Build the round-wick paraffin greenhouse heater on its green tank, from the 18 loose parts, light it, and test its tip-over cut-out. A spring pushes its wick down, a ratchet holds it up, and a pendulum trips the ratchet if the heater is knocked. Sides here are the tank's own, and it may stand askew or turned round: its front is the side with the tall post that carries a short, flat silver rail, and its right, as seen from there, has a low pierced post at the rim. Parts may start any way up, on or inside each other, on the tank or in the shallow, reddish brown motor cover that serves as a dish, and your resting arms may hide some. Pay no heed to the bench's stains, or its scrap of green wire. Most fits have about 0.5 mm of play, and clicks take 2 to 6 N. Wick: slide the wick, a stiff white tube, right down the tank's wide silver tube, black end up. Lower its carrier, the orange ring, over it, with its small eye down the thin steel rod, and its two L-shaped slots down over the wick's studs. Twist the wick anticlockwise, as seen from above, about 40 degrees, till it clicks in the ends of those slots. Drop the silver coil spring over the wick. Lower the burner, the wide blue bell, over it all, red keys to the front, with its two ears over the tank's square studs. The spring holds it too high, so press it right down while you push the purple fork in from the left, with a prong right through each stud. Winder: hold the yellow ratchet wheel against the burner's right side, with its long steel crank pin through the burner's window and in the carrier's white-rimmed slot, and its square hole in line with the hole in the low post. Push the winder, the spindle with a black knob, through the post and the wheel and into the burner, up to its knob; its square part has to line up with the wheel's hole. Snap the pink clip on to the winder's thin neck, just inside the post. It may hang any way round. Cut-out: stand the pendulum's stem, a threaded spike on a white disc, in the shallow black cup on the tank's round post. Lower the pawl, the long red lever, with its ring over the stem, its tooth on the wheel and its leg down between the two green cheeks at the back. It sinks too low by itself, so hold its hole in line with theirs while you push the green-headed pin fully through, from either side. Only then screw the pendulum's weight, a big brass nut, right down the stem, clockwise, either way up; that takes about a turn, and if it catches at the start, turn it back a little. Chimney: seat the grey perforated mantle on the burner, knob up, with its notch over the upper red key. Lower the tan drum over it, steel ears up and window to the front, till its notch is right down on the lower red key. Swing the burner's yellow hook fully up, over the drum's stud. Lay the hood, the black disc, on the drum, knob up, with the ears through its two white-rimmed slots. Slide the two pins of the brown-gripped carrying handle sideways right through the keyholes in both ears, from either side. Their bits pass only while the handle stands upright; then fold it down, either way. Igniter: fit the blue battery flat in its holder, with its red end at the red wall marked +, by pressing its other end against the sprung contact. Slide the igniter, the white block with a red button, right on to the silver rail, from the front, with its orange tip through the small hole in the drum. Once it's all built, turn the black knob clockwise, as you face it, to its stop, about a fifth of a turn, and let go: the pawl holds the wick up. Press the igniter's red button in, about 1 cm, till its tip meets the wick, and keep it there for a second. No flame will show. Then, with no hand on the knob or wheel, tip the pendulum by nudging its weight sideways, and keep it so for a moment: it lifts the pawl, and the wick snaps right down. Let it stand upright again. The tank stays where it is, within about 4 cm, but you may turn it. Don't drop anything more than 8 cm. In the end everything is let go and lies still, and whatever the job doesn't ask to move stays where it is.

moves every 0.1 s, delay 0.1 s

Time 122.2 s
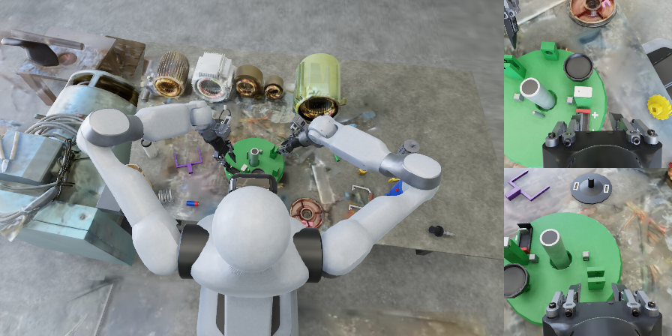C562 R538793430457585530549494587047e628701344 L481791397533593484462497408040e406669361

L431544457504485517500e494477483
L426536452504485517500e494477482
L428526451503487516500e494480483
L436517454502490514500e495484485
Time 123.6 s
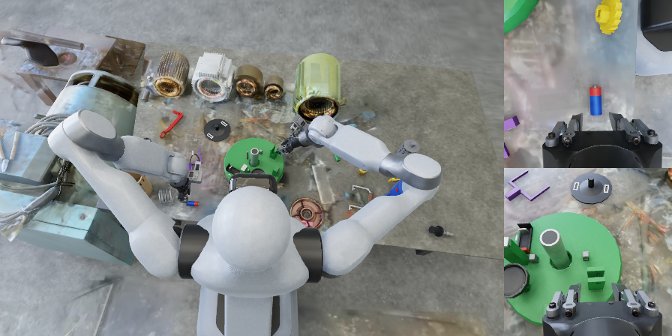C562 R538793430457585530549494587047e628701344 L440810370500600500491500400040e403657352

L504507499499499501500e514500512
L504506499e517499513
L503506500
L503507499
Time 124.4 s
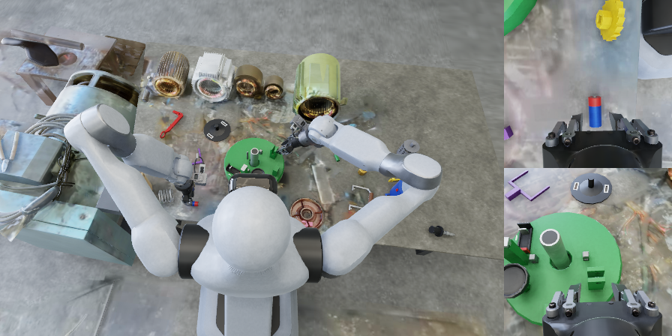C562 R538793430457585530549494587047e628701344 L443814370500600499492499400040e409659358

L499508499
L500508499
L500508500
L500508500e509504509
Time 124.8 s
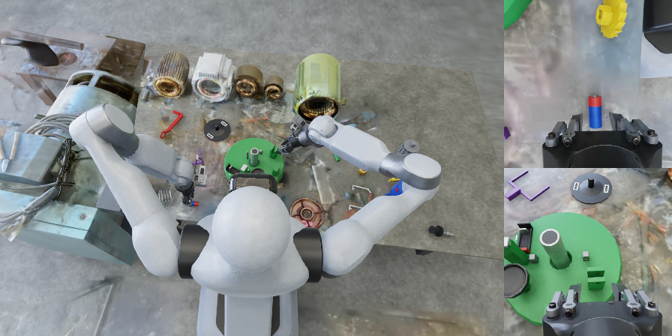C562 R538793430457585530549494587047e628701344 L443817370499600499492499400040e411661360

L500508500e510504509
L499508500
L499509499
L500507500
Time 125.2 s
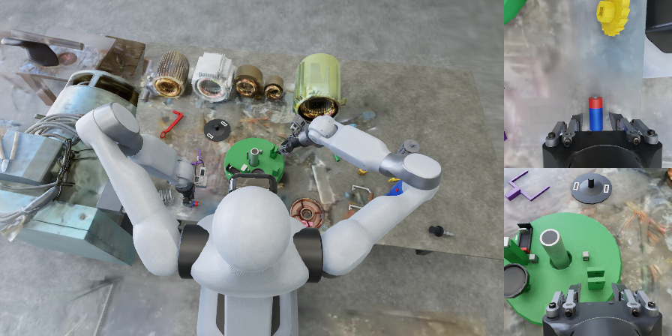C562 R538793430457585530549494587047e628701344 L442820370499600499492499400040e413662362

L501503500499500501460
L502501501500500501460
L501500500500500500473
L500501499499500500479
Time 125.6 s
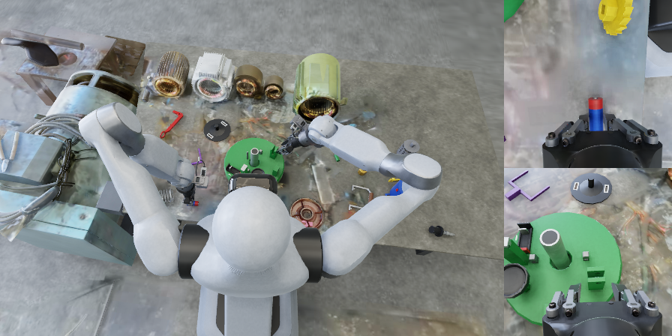C562 R538793430457585530549494587047e628701344 L443821370498600499492499400021e414663363

L500501498499500500479
L500501499500500500479
hold
hold
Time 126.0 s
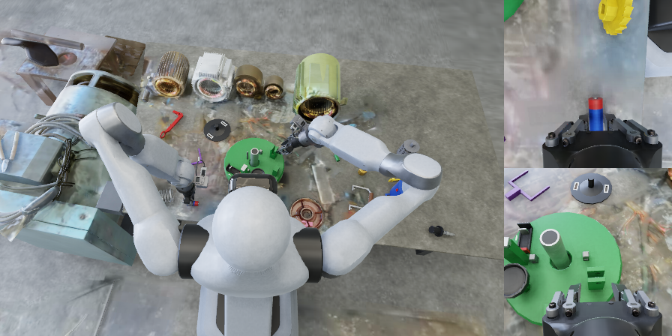C562 R538793430457585530549494587047e628701344 L443821370498600499492499400022e414662362

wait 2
L500483499
L500465499
L501454502
L500452501
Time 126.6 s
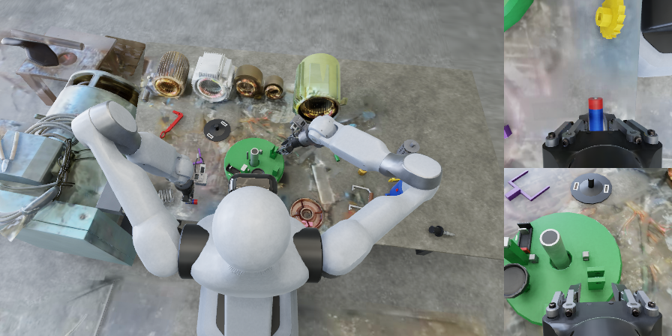C562 R538793430457585530549494587047e628701344 L443812370498600498492498400022e413656358

L500471501
L501490502
hold
hold
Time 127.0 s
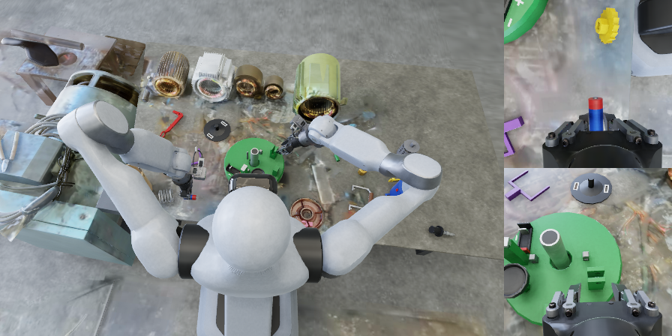C562 R538793430457585530549494587047e628701344 L443802370498600499492499400022e413648352

L504500505499502499490e501501502
L517501520499506496490e505506509
L535503540500510493490e511513518
L551503553500514491490e515520526
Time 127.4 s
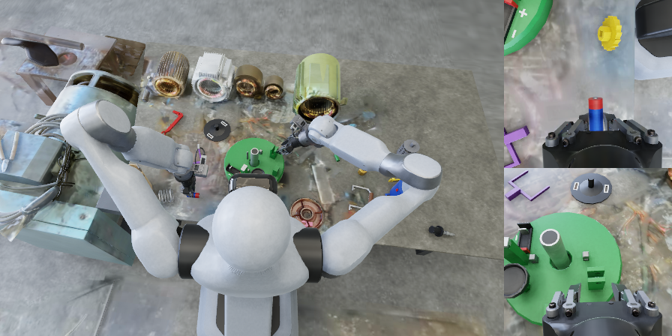C562 R538793430457585530549494587047e628701344 L448802375503600497486497401022e414650354

L564501557499518490490e518526529
L570498555499519489490e519530530
L570496549499517489490e519532527
L561494540498515491490e517530523
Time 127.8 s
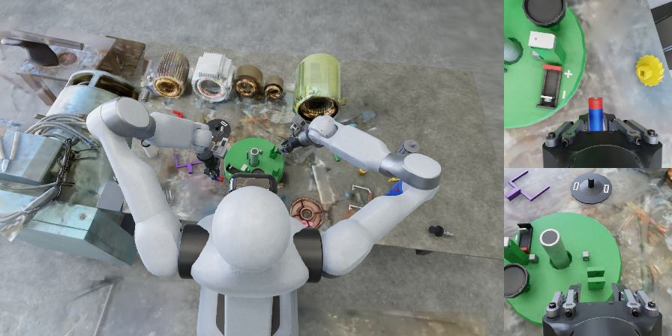C562 R538793430457585530549494587047e628701344 L476802397518598490458498409022e422661365

L548494529499512493490e514525518
L529496519500507496490e508516510
L511499508e503507504
L503500503
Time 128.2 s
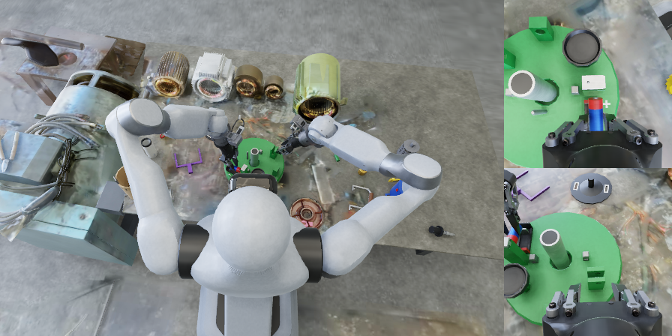C562 R538793430457585530549494587047e628701344 L489800404522597486448500414022e426668371

hold
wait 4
L500503500
L499506500
L499507500
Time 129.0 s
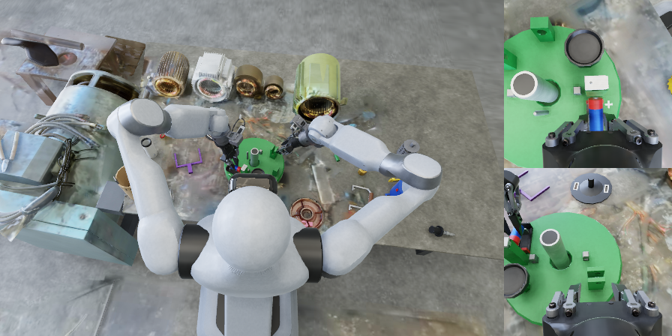C562 R538793430457585530549494587047e628701344 L489801405522597486448500415022e426669371

L499507501501499499490
L500507501
L499507499
L497505501
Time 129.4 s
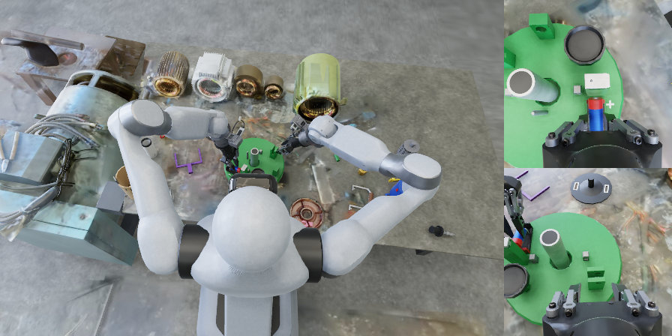C562 R538793430457585530549494587047e628701344 L489804405523596487448501414022e426671372

L494502504
L493501505501500501490
L492501504
L494501503
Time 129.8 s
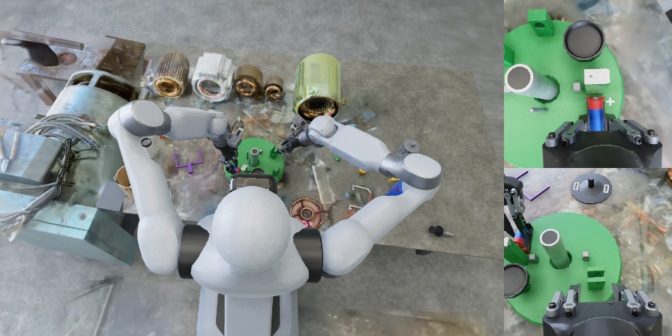C562 R538793430457585530549494587047e628701344 L488805406523596487448501415022e426671372

L495501503
L496501502
L496500502
L496500502
L496501502
L496501502
L496500502
L496500502
L496501502
L496501502
L496500502
L496500502
L496501502
L496501502
L496500502
L496500502
L496501502
L496501502
L496500502
L496500502
L496501502
L496501502
L496500502
L496500502
L495503503502499504490
L494505503504499507490
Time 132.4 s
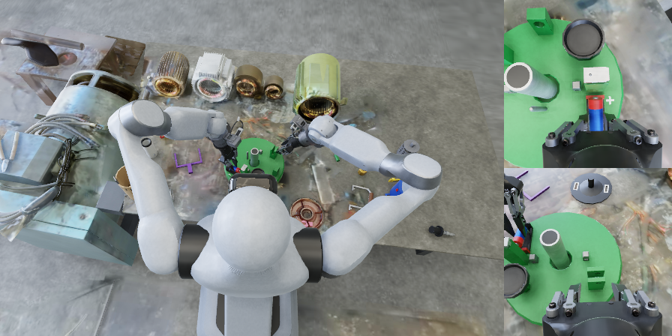C562 R538793430457585530549494587047e628701344 L487805406522597488448501415022e427671372

L496505502505500508490
L495505502505500508490
L495506502506500510490
L496507501507500512490
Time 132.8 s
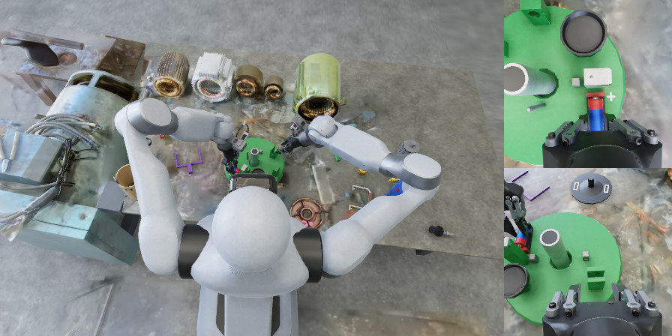C562 R538793430457585530549494587047e628701344 L487807406512599494448501414022e432669373

L497505500505500509490e509504504
L497504500502500504490e495509502
L497505501
L497504501
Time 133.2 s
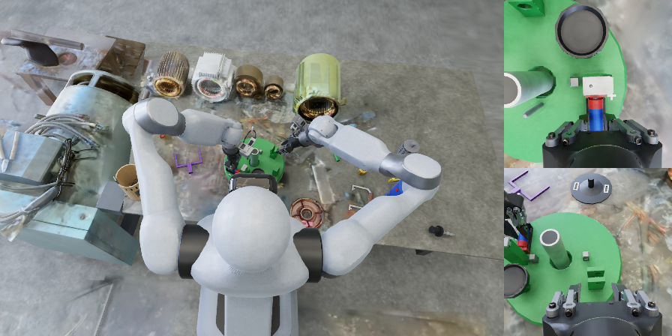C562 R538793430457585530549494587047e628701344 L487809406502600500448501415022e436670374

L500500500
hold
hold
L498501501
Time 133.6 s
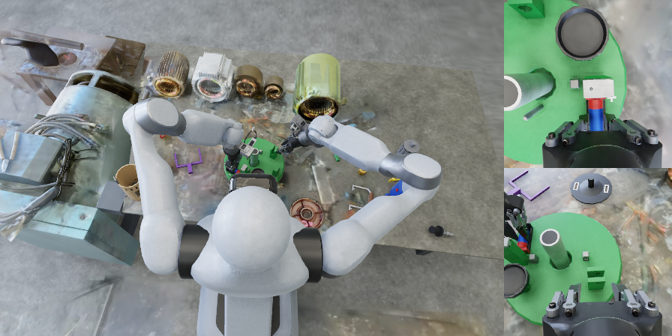C562 R538793430457585530549494587047e628701344 L488809406502600499448501415022e436671375

L498501501
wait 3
L498500500500500500490
L498500500500500500519
L499500500500500500519e494504500
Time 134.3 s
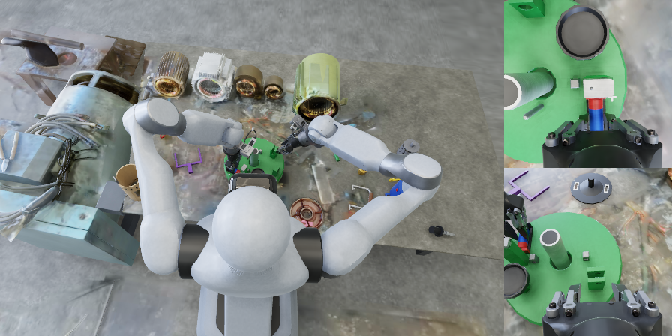C562 R538793430457585530549494587047e628701344 L488809406502600500448501415023e435671375

L499500500500500500516e495504500
L502500498
hold
hold
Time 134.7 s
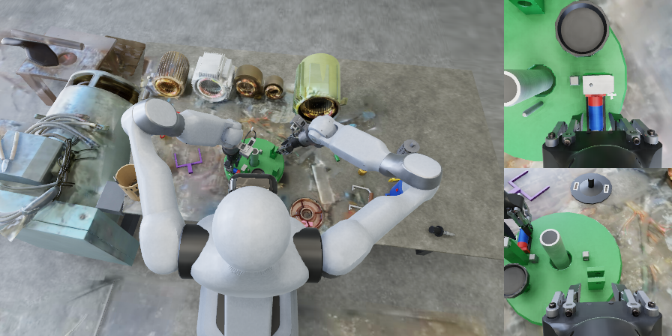C562 R538793430457585530549494587047e628701344 L487809406501600500448501415040e434671374

hold
L501480499
L500460499
L502468504
L502489502
L500501498
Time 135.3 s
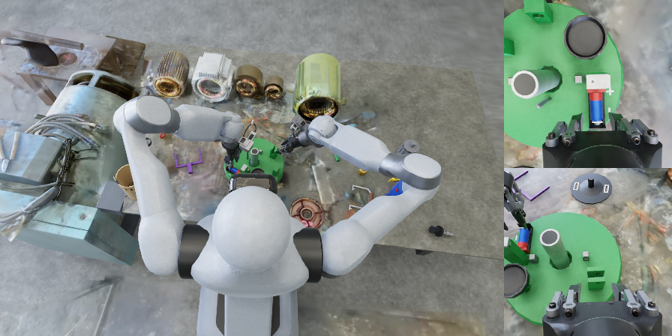C562 R538793430457585530549494587047e628701344 L487799406502600500448501415040e432665371

hold
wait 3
L486496514501498501500e490502498
L448486546503493503500e468508492
L397476575506485506500e444515484
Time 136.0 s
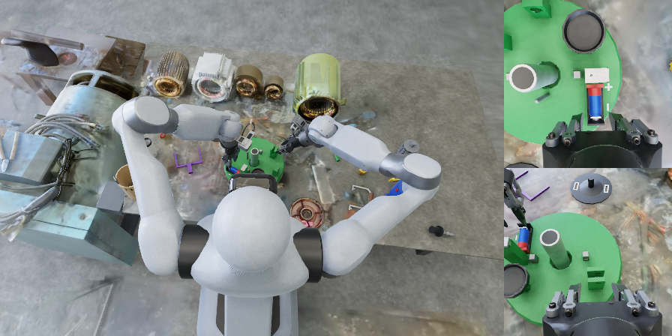C562 R538793430457585530549494587047e628701344 L478797413499600501450500413040e426667369

L355472576507478509500e434519475
L407483541504485506500e461512484
L415487522502487506500e469512485
L423489511500490506500e474511486
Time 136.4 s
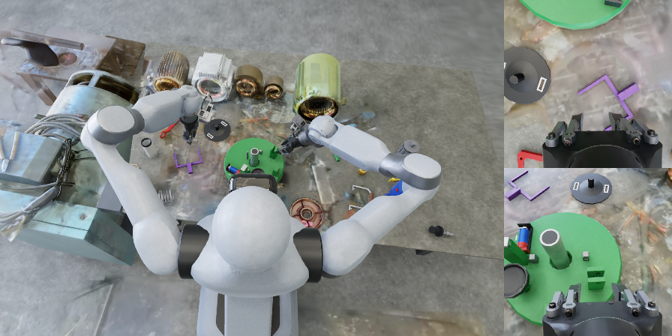C562 R538793430457585530549494587047e628701344 L436789433487599505469501405040e408672363

L447493508501491503500e482507489
L493499502
L504500501
hold
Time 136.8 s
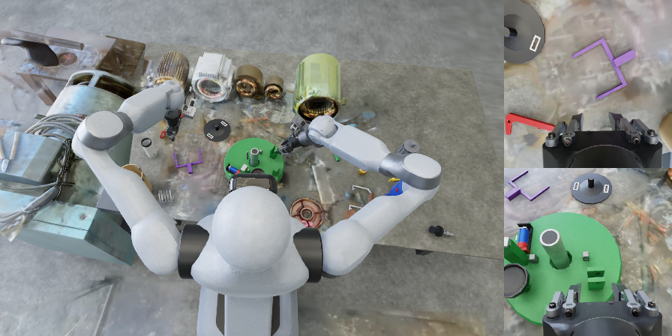C562 R538793430457585530549494587047e628701344 L423787435484599504477501403040e402674360

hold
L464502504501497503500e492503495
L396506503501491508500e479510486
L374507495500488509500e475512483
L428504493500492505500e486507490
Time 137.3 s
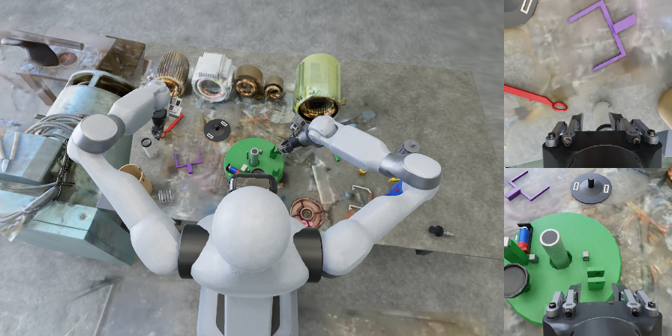C562 R538793430457585530549494587047e628701344 L399789436477597504483500401040e399676358

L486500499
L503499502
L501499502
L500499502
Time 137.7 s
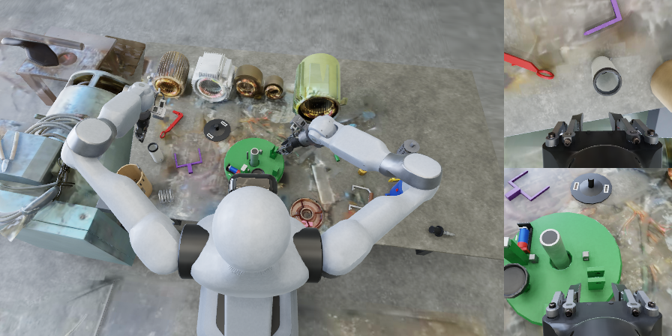C562 R538793430457585530549494587047e628701344 L388790435474597503487499401040e396677356

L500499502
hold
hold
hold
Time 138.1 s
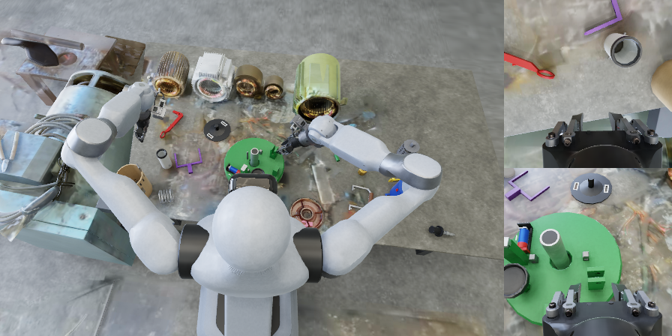C562 R538793430457585530549494587047e628701344 L388789435474597503487500401040e396677356

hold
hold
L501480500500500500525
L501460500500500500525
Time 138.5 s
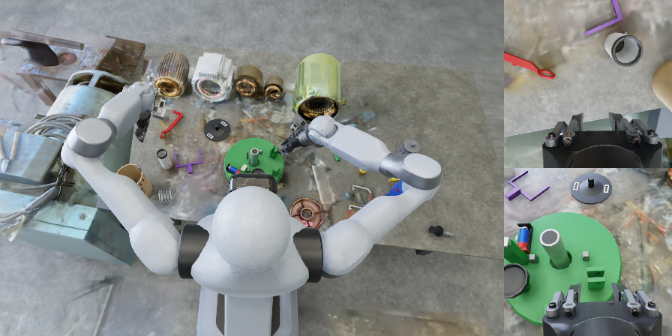C562 R538793430457585530549494587047e628701344 L388787435475597502487499401048e396676355

L500469502501500500516
L499491500
L499502496
L498501497
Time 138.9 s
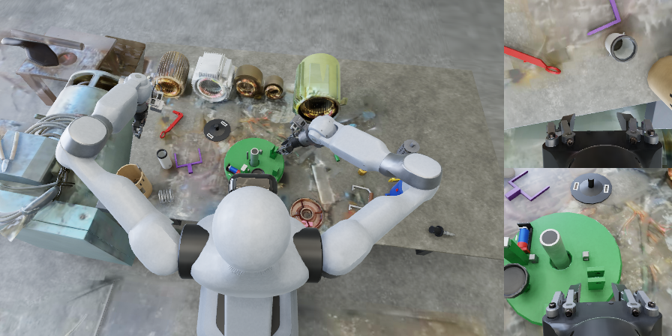C562 R538793430457585530549494587047e628701344 L388779436475597504487501401064e395673353

L498501497
L499501498
hold
L509503498500498499500e503498502
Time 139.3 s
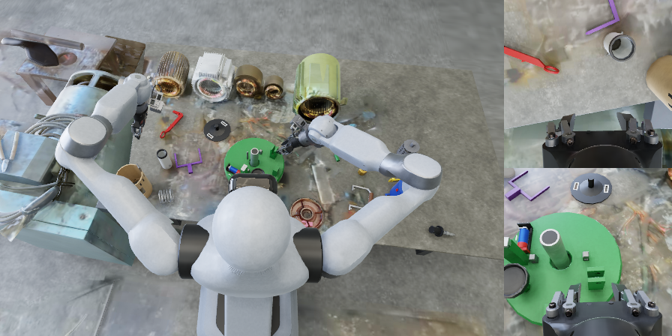C562 R538793430457585530549494587047e628701344 L388779435475597503487500401064e396672354

L529512491501495498500e508492504
L547520481501491498500e514485506
L549523466499489499500e518481507
L535519460498489502500e516482505
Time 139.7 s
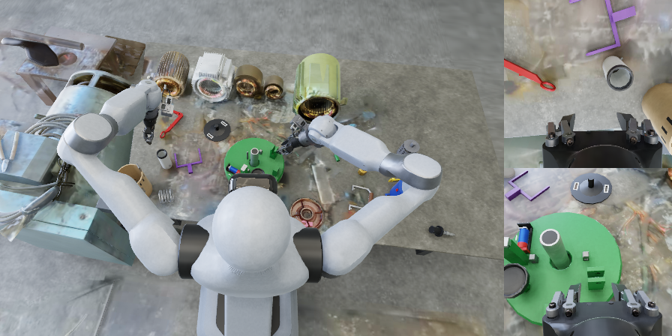C562 R538793430457585530549494587047e628701344 L401785429477597502499502400064e399669355

L517512469497493503500e511488503
L506505486e505495501
hold
hold
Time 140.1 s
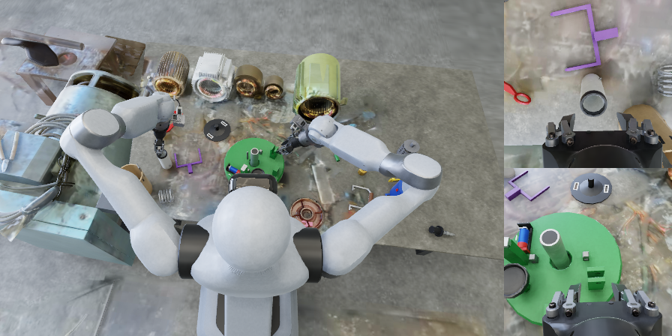C562 R538793430457585530549494587047e628701344 L408789419475597497508499400064e403665356

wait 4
L501503501
L502506501
L502508500
L502507500
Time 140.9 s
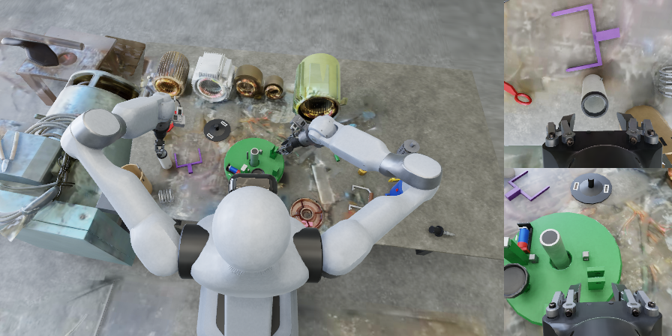C562 R538793430457585530549494587047e628701344 L409791420475597497508499400064e403665357

L502507501501499500500e509498506
L503508501e511497507
L500507500
L501506500
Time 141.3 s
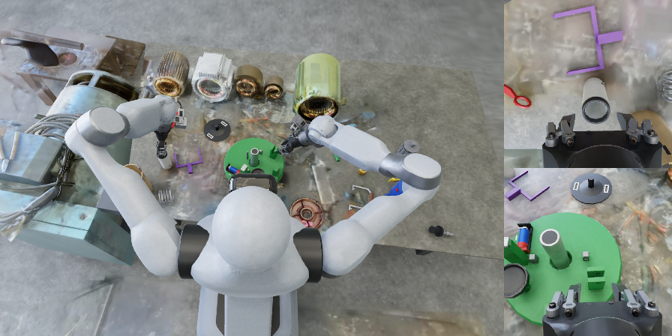C562 R538793430457585530549494587047e628701344 L410793420475597498509500400064e405665358

L500507499
L499508500
L499508500e508500506
L499508500e510499506
